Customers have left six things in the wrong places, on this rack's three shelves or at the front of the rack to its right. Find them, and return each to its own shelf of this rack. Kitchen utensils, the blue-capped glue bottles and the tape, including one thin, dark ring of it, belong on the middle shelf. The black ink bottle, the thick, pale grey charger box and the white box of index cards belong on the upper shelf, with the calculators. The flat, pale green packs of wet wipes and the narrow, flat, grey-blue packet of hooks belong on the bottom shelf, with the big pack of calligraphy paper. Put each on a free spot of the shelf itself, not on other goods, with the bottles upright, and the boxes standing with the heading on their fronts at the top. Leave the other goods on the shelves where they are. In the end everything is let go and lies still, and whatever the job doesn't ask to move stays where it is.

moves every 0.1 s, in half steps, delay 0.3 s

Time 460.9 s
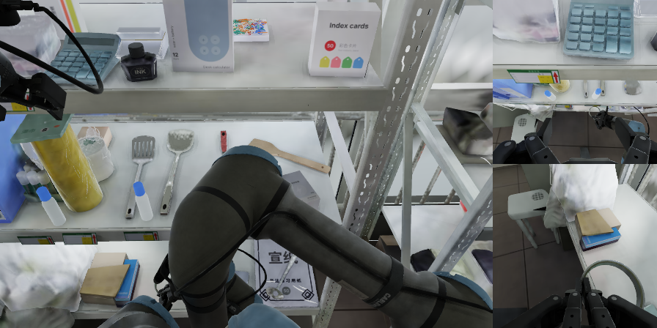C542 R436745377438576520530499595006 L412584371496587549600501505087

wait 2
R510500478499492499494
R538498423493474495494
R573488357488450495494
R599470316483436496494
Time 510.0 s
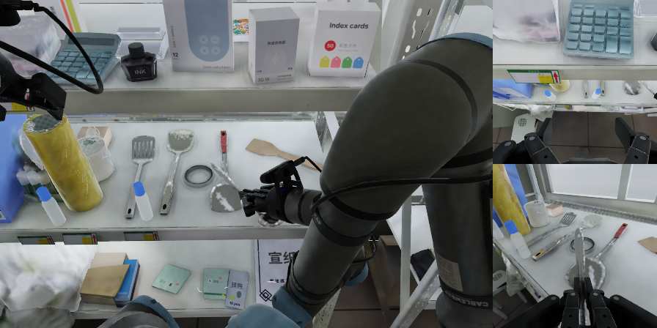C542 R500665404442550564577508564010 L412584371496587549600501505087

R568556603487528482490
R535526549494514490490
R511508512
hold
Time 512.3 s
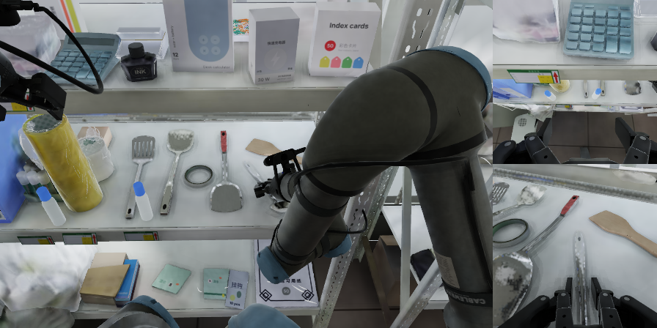C542 R514684431467564569590500544029 L412584371496587549600501505087

R500416494
R501410465
R500414433
R499426415
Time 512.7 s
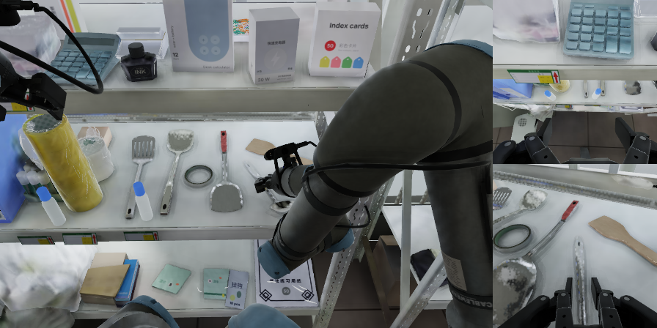C542 R515675430467564569590500543029 L412584371496587549600501505087

R500434419
R500462452
R500482479
hold
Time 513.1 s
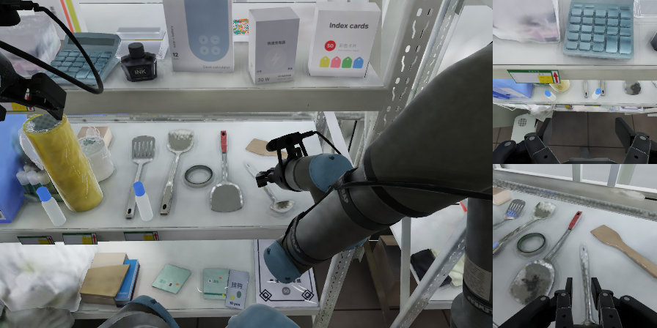C542 R515662418467564569590500543029 L412584371496587549600501505087

hold
hold
hold
hold
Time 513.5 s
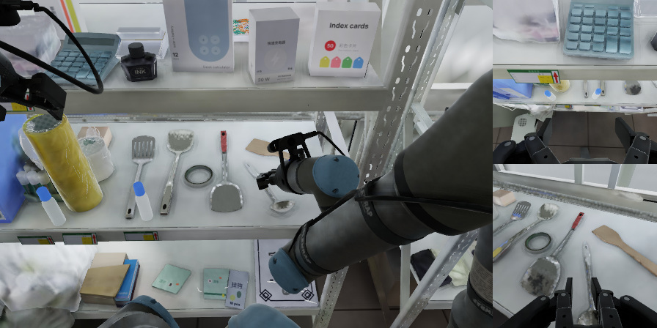C542 R515659415467564569590500544029 L412584371496587549600501505087

hold
hold
hold
hold
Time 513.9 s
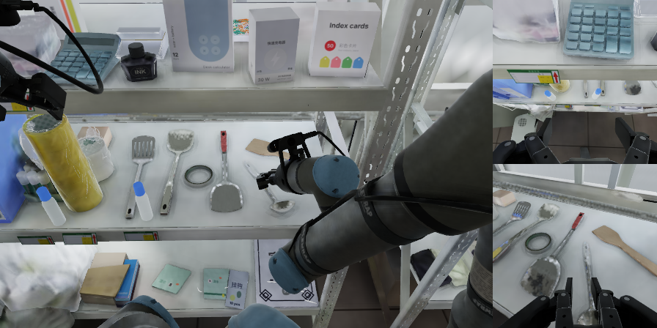C542 R515659415467564569590500544029 L412584371496587549600501505087

hold
hold
hold
hold
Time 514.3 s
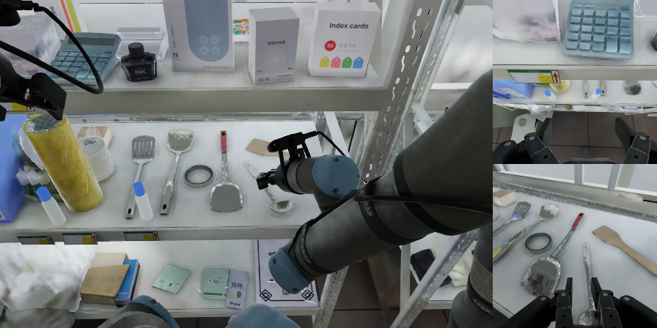C542 R515659415467564569590500544029 L412584371496587549600501505087

done
